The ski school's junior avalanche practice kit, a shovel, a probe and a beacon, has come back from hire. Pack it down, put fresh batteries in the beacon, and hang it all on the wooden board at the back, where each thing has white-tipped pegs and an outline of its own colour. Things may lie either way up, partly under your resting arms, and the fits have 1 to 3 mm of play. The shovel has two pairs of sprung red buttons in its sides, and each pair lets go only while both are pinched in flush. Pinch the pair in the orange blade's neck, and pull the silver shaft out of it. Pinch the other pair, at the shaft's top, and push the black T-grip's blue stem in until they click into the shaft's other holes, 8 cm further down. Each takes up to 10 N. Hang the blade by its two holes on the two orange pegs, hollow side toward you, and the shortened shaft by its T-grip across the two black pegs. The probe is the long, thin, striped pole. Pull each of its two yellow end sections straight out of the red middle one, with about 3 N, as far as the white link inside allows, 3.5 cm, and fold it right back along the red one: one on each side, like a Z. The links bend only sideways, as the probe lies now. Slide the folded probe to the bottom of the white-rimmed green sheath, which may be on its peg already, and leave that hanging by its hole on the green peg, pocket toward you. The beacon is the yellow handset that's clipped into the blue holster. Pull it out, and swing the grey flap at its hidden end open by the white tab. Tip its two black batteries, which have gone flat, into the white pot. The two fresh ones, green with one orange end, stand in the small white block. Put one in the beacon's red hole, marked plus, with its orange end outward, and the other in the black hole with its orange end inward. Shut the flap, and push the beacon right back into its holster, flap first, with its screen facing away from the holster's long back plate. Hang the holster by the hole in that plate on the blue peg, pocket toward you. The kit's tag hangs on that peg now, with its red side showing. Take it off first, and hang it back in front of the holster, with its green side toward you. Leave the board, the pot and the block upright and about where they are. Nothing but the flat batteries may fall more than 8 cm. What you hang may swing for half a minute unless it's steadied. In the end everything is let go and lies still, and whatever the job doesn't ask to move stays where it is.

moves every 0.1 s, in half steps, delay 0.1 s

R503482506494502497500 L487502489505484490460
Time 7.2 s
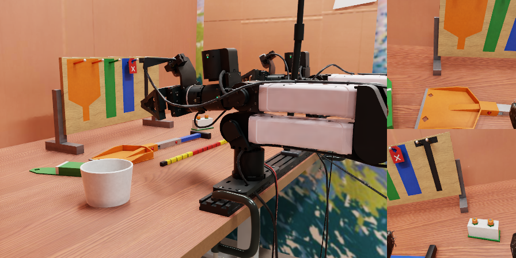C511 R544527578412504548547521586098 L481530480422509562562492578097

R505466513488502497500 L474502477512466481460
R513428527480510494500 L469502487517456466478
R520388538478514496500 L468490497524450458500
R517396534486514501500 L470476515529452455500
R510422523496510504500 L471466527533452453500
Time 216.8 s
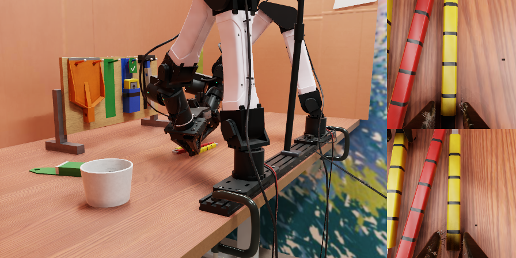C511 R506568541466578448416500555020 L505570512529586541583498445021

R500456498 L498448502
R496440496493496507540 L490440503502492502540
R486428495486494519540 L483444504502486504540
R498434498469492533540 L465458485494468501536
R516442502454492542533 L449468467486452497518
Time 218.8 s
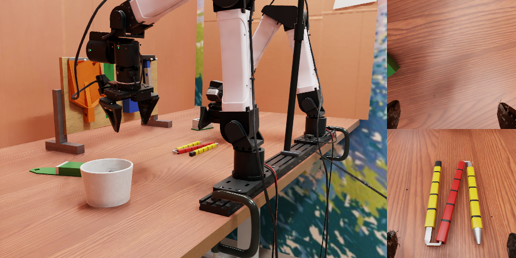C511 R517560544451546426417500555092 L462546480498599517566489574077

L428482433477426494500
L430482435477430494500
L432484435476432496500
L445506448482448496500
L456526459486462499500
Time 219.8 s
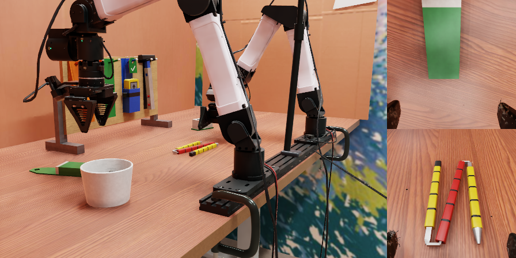C511 R517560544451546426417500555092 L445545469497600503524498597077

L510524483493498493500
L510522483493498493500
L508522483493498493500
L508520485494498495500
L505512488
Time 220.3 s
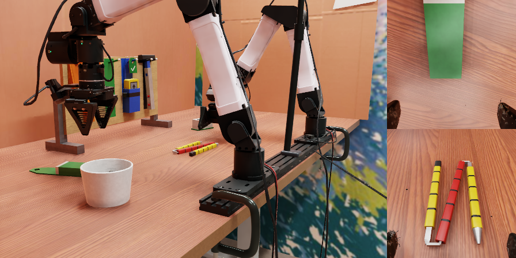C511 R517560544451546426417500555092 L446548467500600501523499597077

L503504494
hold
hold
hold
R495508493499502494500 L498512500
R491516485497504490500 L498524500
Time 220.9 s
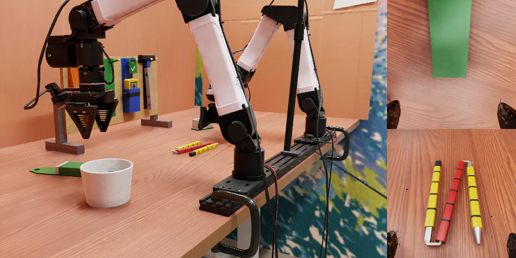C511 R517560545450546426417499556092 L446549467500600500523500597077

R485532468495504487500 L500552498500498498500
R483548450495502485500 L500572496
R489554449496500483500 L505584494
R496550459497500486500 L507582495
R500540476499502490500 L504564496
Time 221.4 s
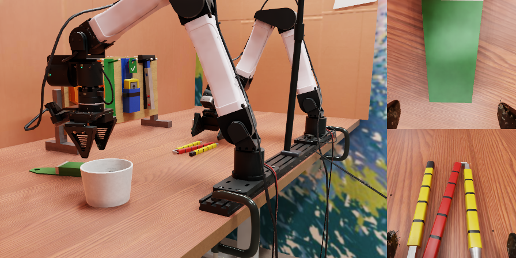C511 R512566539450544426417498555092 L446563466499600500522500598077

R502536482501500492500 L504550498
R505528486501500492500 L504534498
R505520488 L504528500
R505512490 L502518500
R505510490 L502510500
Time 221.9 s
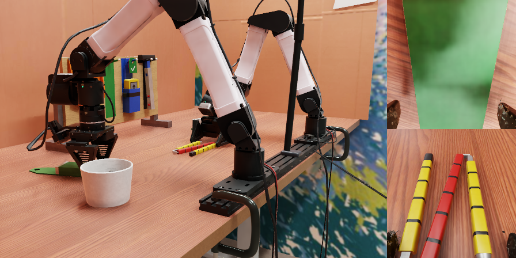C511 R511570537450544426417500556092 L446570466500600500522500598077

R507510491 L502506500
R507510493
R505508494
R502506496
R502506496502500498460 L502502500500500500460
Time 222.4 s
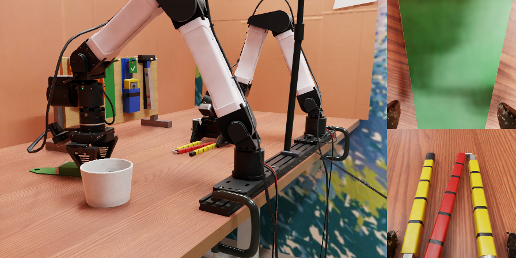C511 R511570536451545426417500555092 L446571466500600500522500598077

R504506498502500498460 L500502500500500500460
R504506502502502498461 L500500500500500500480
R502506504502502498478 L500500500500500500490
R502506504502502498490 L500500500500500500490
R502504504502502498493 L500500500500500500489
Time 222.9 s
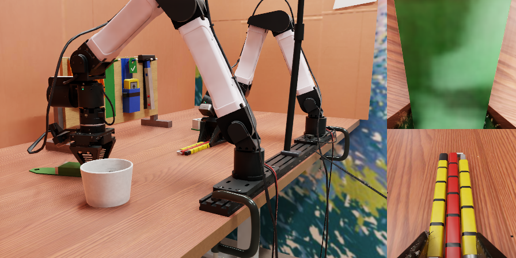C511 R512570536451545425416500555039 L446571466500600500522500598048

R502504504502502498493
R502504504502502498493
R505492509504500502490 L502486500
R507482515506498505490 L502472500
R510458525513496507490 L503444508502504500490
R504436539521496512490 L503416514504510504490
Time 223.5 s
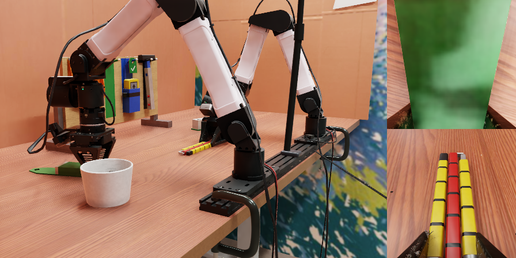C511 R515570536454547424416505554038 L447570465503600499522500598048

R481410546542490522490 L503416534512524519490
R457390550555482532490 L498420556521536536490
R439366546567474539490 L515434572524548545490
R433354544570468539490 L538456578524554543490
R436348534571466537490 L548472579522558540490
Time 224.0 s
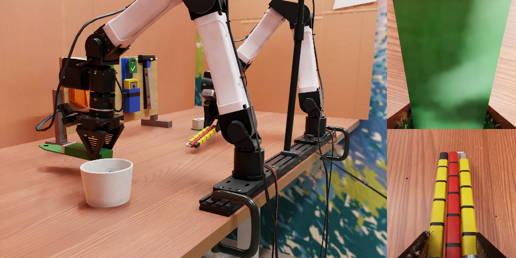C511 R515555543462569438411492546038 L450562472485599507540499592048

R439346532569464535490 L549474577522558540490
R443346531567466533490 L549472577524558541490
R445344529567466533490 L549470577524558541490
R447340527567466533490 L551472577522558540490
R449340525567466533490 L553474578522558540490
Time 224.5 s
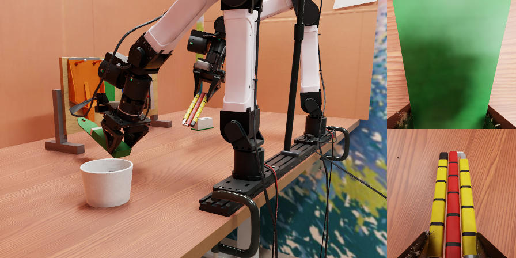C511 R508531547468587464405472517038 L458562485464589529568504573048

R449344523563466530490 L555476578522560540490
R452356519560468524490 L557476578522560542490
R455384510548472521490 L557476578522560542490
R458404500536478522490 L561476576522560542490
R465448490518484518490 L561478576520562542490
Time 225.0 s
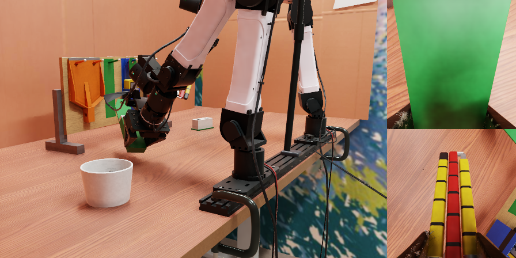C511 R501508550464593489408463488038 L467562499454570554586519548048

R468482481505490515490 L563478577520562542490
R470498479499492512490 L563482575520560540490
R478510478495492508490 L566496569517558536490
R488506483496494504490 L555504552510544523490
R491498485496494504490 L542502538509532515490
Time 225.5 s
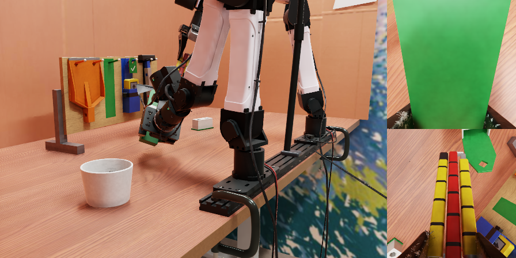C511 R496510548461592492410460483038 L475560511458549576589539523048

R491488487495496506490 L527494527507520509490
R493486487495496508490 L520492520506514505490
R493486487495496508490 L519490516504512502490
R493486487495496506490 L517486516504512502490
R497484488495496506490 L515486516504510502490
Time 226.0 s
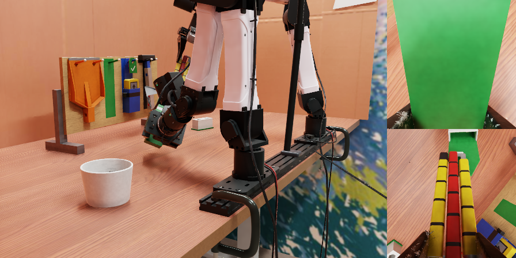C511 R496510548461592492410460483038 L476561513460547579589542520048

R497484490495496506490 L515486516506510503490
R497486492495496506490 L511486511504508502490
R497486494497498506490 L507488509504506502490
R498486496 L503490506
R500488498 L500490504
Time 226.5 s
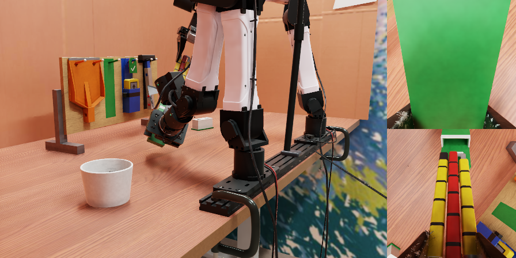C511 R495510546461591490410459482038 L478560514464547581590542516048

R500488500 L498490502
R500488500 L496492502
R500488500 L496494502
R500490502
R500490502
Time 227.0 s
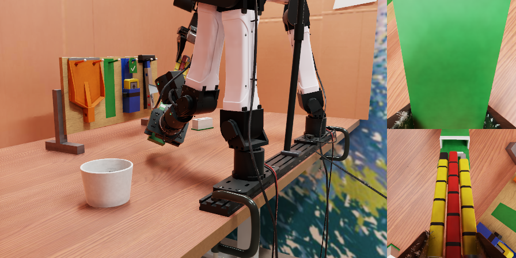C511 R495510546460591489411459482038 L479559515464546581589542516048

R500490502
R500494502
hold
hold
hold
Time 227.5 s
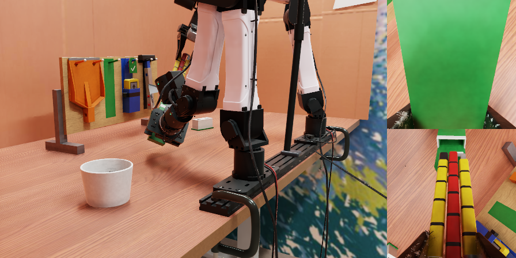C511 R495508546459591489411458482038 L479559515464546581589542516048

hold
R500508500502502500490
R500516500504504500490
R501526494504504500490
R507544491504506496490
R507550491503506492490
R507550493501506490490
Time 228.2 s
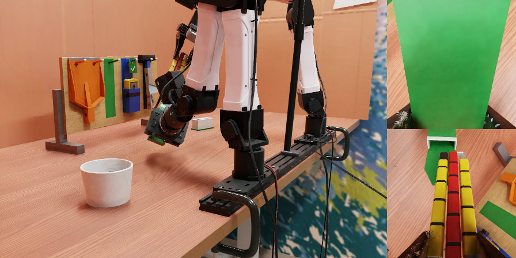C511 R494509544454588490414453481038 L479559515464546581589542516048

R505542494501504492490
R507538495503504492490
R508532499503504492490
R510528501503506492490
R510526505501506492490
